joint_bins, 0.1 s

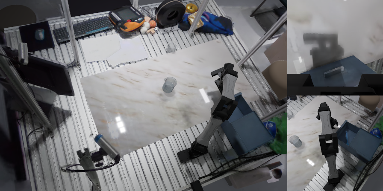R joints -41 124 114 -68 19 -41, 271 -346 127, -7 -37 -93, -2 -93 37, 28. Camera -87 587 1399, 36 -27 -89, -35 -93 14

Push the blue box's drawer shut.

125 124 118 133 128 121 94
